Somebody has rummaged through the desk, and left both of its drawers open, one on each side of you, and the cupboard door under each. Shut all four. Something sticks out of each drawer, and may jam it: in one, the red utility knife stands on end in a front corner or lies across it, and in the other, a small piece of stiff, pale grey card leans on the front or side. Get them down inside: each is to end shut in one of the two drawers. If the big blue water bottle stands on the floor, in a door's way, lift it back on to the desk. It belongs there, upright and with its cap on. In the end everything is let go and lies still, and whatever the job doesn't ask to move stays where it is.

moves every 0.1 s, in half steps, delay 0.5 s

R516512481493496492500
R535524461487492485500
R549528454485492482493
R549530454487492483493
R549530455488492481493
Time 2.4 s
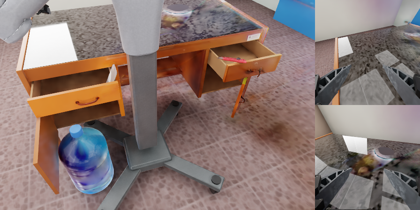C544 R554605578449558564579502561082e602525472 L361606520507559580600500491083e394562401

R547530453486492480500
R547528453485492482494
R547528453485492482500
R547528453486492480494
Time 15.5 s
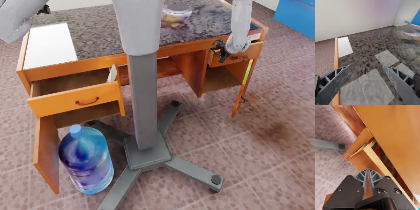C544 R598677542495572569544439566000e590554507 L361606520507559580600500491083e394562401

R493496523
R493496521
R493496521
R493496521
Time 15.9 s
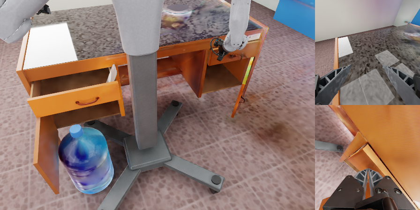C544 R597677547495571570544439566000e590553507 L361606520507559580600500491083e394562401

R493496521
R494496517
R495496513
R495496513
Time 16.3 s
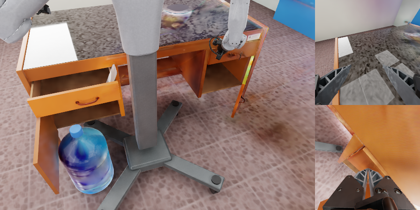C544 R596677549495571570545439566000e590553508 L361606520507559580600500491083e394562401

R495496513
R495496511
R495496511
R495496513
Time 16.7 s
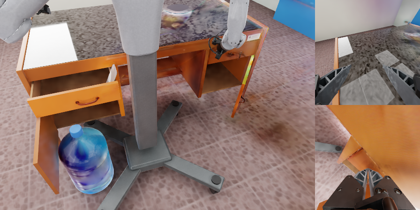C544 R596677550495572570545439566000e590552508 L361606520507559580600500491083e394562401

R495496513
R495496511
R505496485498502500500
R515496458495502497500
R526500438491502494500
R534504432489504494500
R537504436487504493500
R540506437486504491500
R546506441484504490500
R547508443482504490500
R552508450482504488500
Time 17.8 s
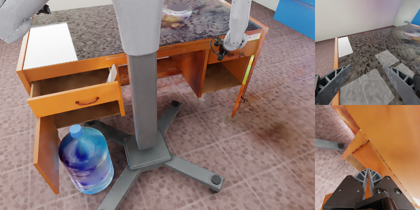C544 R600677541498575566544441568000e592551506 L361606520507559580600500491083e394562401

R552510452482504488500
R555510453482504488500
R556510451482504490500
R555510453482504488500
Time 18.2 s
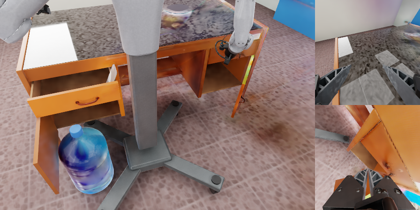C544 R608678529505582557542446573000e593549505 L361606520507559580600500491083e394562401

R555510453482504488500
R549512454482504490500
R552512452482502488500
R550512452482502488500
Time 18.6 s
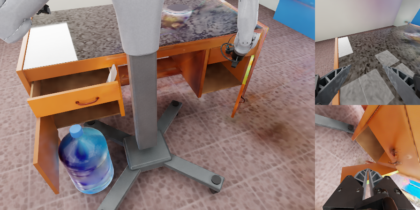C544 R619681519513588546541453578000e593549504 L361606520507559580600500491083e394562401

R550514452480502489500
R546524457482504490500
R544534460482504490500
R528552467483500492500
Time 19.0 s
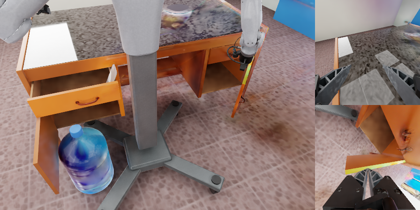C544 R630682510523591534539460583000e593550504 L361606520507559580600500491083e394562401

R519562480489500494500
R503572486491500496500
R496574489491498496500
R473556500494498499500
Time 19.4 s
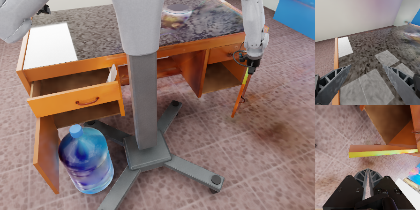C544 R641687501531593520540468586000e590557503 L361606520507559580600500491083e394562401

R453538508
R448518521
R445506527503500503500
R442500532513500507500
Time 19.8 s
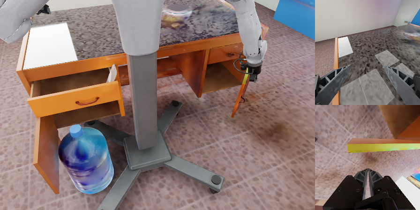C544 R645699499535593514540472587000e584569500 L361606520507559580600500491083e394562401

R441498536520498511500
R439500536522498513500
R441500536520498511500
R440500538520498511500
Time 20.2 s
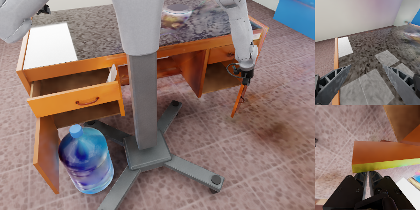C544 R635704502535593514539473588000e581573501 L361606520507559580600500491083e394562401

R440500540522500513500
R445500543522498513500
R445502545522498513500
R445504547524498513500
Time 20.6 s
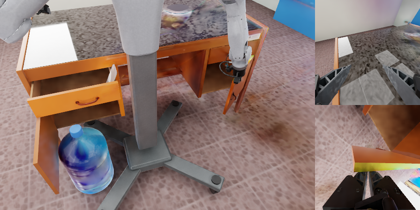C544 R623704510528592528539462584000e581571504 L361606520507559580600500491083e394562401

R448504548524498513500
R453504547522496513500
R452502549524496513500
R455502554524498511500
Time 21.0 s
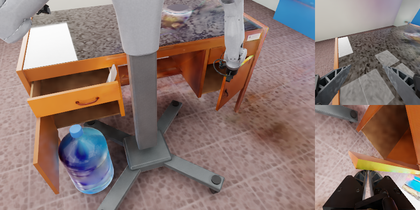C544 R612703520520588544542452577000e580572504 L361606520507559580600500491083e394562401

R457504554522498511500
R475504531513498507500
R480502526509498506500
R481500533511498506500
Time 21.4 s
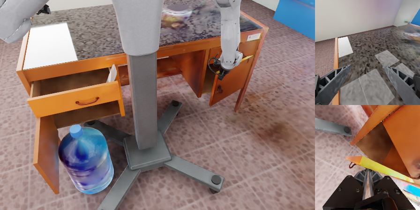C544 R603703531511580559546443568000e577576503 L361606520507559580600500491083e394562401

R478502536511500505500
R484504519505500503500
R487504513
R490500516503500503500
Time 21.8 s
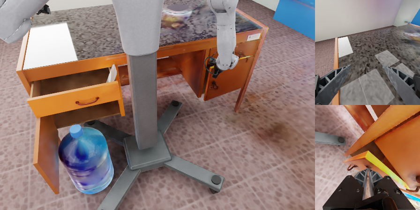C544 R597703539505573568548439562000e573581501 L361606520507559580600500491083e394562401

R489500520
R490502516
R491502512502500500500
R493500513
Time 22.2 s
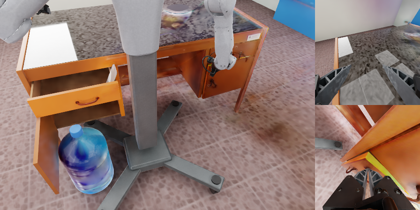C544 R594703545503570571550437560000e571583500 L361606520507559580600500491083e394562401

R494500511503500503500
R494500511
R494500511
R494500511
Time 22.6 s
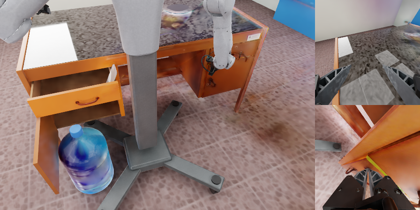C544 R592703548502568573550436558000e570584500 L361606520507559580600500491083e394562401

R494498511
R494498511
R494496511
R492496510
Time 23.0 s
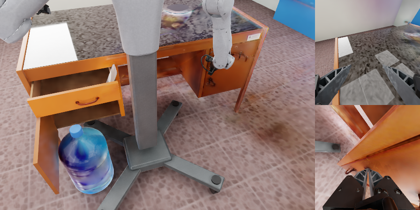C544 R592704549502568573551436558000e569585500 L361606520507559580600500491083e394562401

R494496511
R494496511
R494496511
R494496511
R500486490504498501514 L523514489505514507495
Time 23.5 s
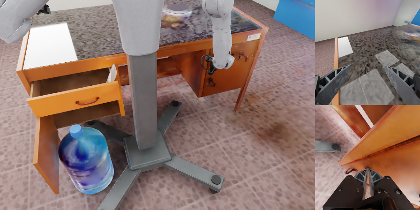C544 R592704549502568573551436558000e569584500 L361606520507559580600500491083e394562401

R507476469504498501512 L548526476512528513495
R518470455500500502522 L559540466510532512493
R523468450498502500514 L557540465510530512495
R522456458500502500523 L556538467509530514493
R517448461500500500517 L556538467507532514495
R519436471500502500529 L549532472506530511494
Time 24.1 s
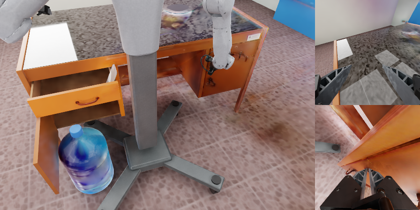C544 R592701547501566575550435557011e571582501 L366607519513555582598507480079e396562399

R517430479498502500522 L540528476506524511500
R515436487500502500511 L533522481504520509500
R515434489502502498523 L535522479504522509500
R511430486500502498522 L537524480504524511500
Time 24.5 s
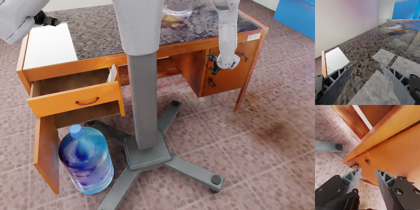C544 R594693537500567575551436557040e579574503 L378614513527551582589520458070e399561396

R513434487500502500511 L535522481502520509500
R511462496 L539524480505526513493
R508488500 L546528475507532516493
L549528474505532515494
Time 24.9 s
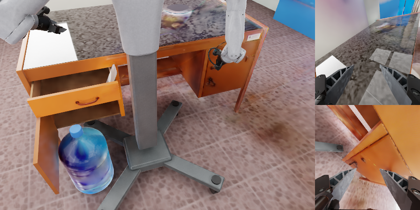C544 R596680533500567574550436558071e586562506 L386618509536550579578530445067e400560395

L548526476504532517500
L548524478504534517500
L547524480504534517500
L545522483504532519495
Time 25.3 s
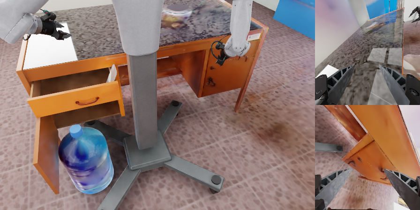C544 R598672532501567574551436558082e591554505 L394623504546551573562540433060e400560395

L546518486504532519495
L544516485504532519495
L542516487502532519500
L542516487502532519500
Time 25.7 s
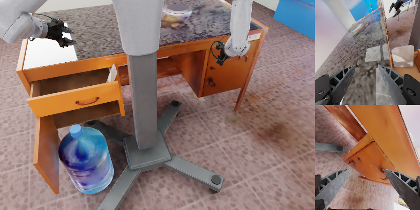C544 R597672532501567574551436557082e591554505 L404629499556556561537549421058e399560396

L542516487502534519500
L542516487502534521500
L539514488502532521500
L539512488502532521500e476492515
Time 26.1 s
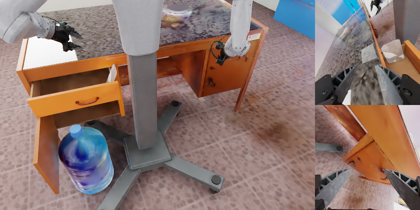C544 R598672532501567574551436557082e591554505 L412634495559564549511554416051e398560396

L537512490499532522500e469488518
L538512488499532522500
L537512490499532522500
L535510491499532522500
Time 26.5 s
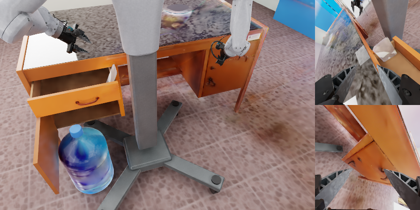C544 R598672532501567574551436557082e591554505 L420638492559573535482554418051e396561398

L534508493499532522500
L534510493499532522500
L534510493499532522500
L534508493499530522500
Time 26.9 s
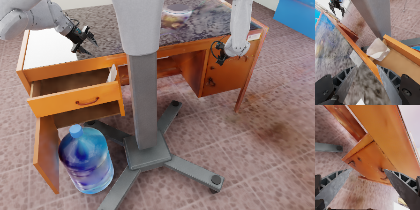C544 R598672532501567574551436557082e591554505 L427641489551583521455547424051e392560402

L534508493501530523500
L534508495502528521500
L531506497500524516500
L527504500499518512500e497524534
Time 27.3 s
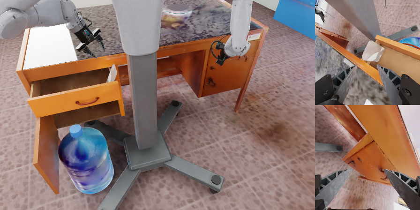C544 R598672532501567574551436557082e591554505 L433644487539592509431536437051e389564408

L516500501501510506500e488506528
L508500502501510506500
L508502500500510508500
L512504501501510506500
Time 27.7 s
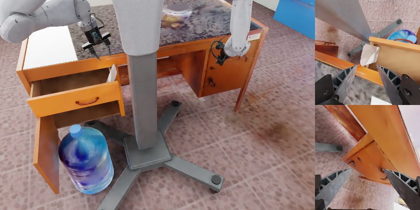C544 R598672532501567574551436557082e591554505 L438646485524597502415523452051e388569414

L513502499501510506500e492508525
L511502498501510506500e488506528
L506504499500512508500
L506502499499506506500
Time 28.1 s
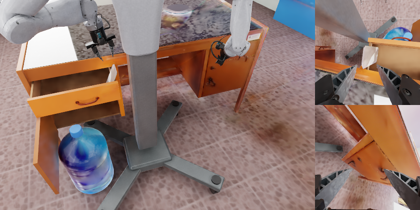C544 R598672532501567574551436557082e591554505 L441647484519598500411517459051e388572419

L506500501
Le487494512
Le487492512
hold
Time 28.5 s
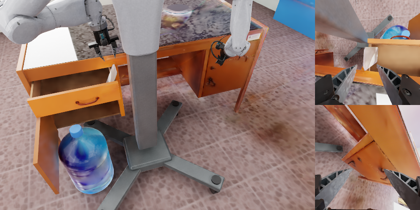C544 R598672532501567574551436557082e591554505 L443647484514599499407513466051e388574422

hold
hold
hold
L504528501500502500495
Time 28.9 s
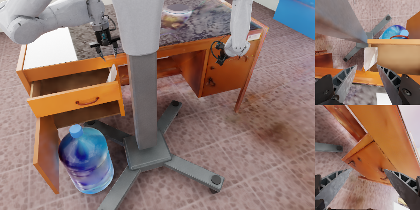C544 R598672532501567574551436557082e591554505 L443647484513599498407512466051e388575424

L510554502500502500495
L515564499
L515562499e512516509
L509550498e506510511
L502538500
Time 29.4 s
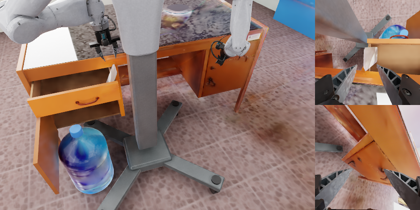C544 R598672532501567574551436557082e591554505 L443650484513599499406512467049e388576424

L477510493502500500488
L456486484500500500488
L462488487500500502494
L467494491500502500486
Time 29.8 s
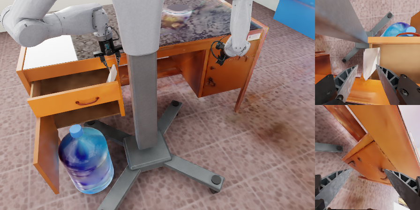C544 R598672532501567574551436557082e591554505 L446662484513599498406512467047e390578425

L466494486500502500487
L460494487500500502493
L474496490
L479498493500500500489
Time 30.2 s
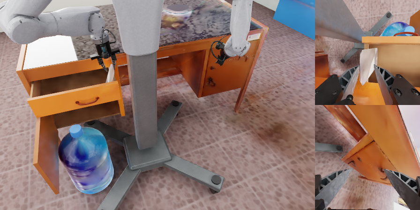C544 R598672532501567574551436557082e591554505 L440662482513599498406512467035e387574424

L483500492500500500489
L483500492500500500494
L487500495
L486500497
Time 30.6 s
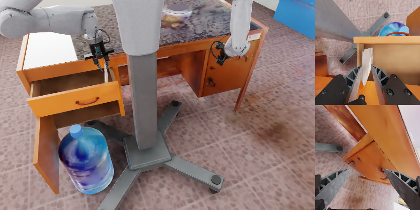C544 R598672532501567574551436557082e591554505 L434661480513599498406512467023e382568423

L489500495
L487500495
L487500495
L490500498502500502488
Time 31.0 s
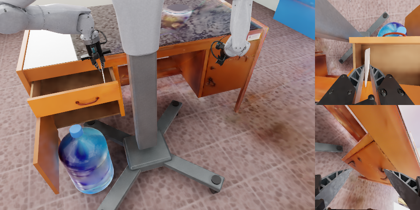C544 R598672532501567574551436557082e591554505 L431661479514599498406513467012e380565422

L496500499500500502488
hold
hold
hold
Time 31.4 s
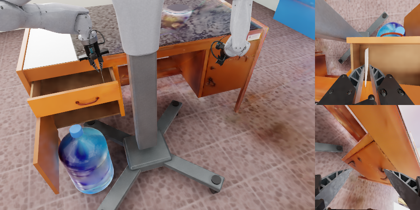C544 R598672532501567574551436557082e591554505 L429661478514599498406513467012e379563422

hold
hold
hold
hold
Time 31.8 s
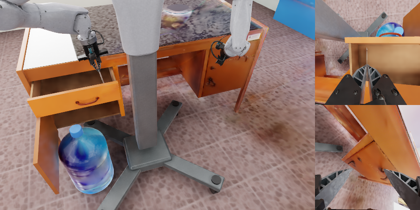C544 R598672532501567574551436557082e591554505 L428661478513599498406512467002e378561422

hold
L495502497505500485499
L487500495511500470499
L470510489511500470499
L476516489511500470499
L478522487509500469499
L476526487509500469499
L480520489505498485514
L488512491498498500513
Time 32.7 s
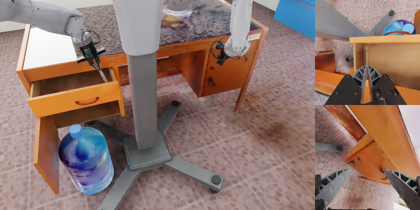C544 R598672532501567574551436557082e591554505 L428661478533594506411533469002e375554422

L501500496500500500508
hold
hold
hold
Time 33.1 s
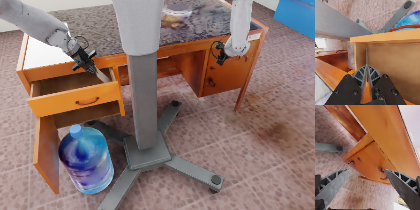C544 R598672532501567574551436557082e591554505 L425665477550586512419551471005e373549423

L491512496500500500515
L481522492500500500515
L474534490498500500522
L469540491500500500515
